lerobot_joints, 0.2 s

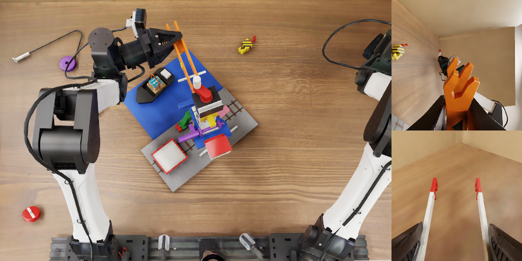R joints -23 138 85 26 19 10, 546 -549 55, 63 -64 -43, -71 -70 0, 63. L joints -3 127 70 56 65 -83, 501 73 184, 37 -93 0, -11 -4 99, 16. Camera 29 21 890, 31 1 -95, -1 -100 -1
{"right_j1.pos": -23.4, "right_j2.pos": 138.2, "right_j3.pos": 84.9, "right_j4.pos": 26.2, "right_j5.pos": 19.3, "right_j6.pos": 9.6, "right_grip.pos": 70, "left_j1.pos": -3.0, "left_j2.pos": 127.3, "left_j3.pos": 69.9, "left_j4.pos": 56.5, "left_j5.pos": 65.5, "left_j6.pos": -82.7, "left_grip.pos": 18}

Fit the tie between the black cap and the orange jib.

{"right_j1.pos": -23.4, "right_j2.pos": 138.2, "right_j3.pos": 84.9, "right_j4.pos": 26.2, "right_j5.pos": 19.3, "right_j6.pos": 9.7, "right_grip.pos": 25, "left_j1.pos": -3.0, "left_j2.pos": 125.8, "left_j3.pos": 69.6, "left_j4.pos": 55.1, "left_j5.pos": 66.1, "left_j6.pos": -79.5, "left_grip.pos": 12}
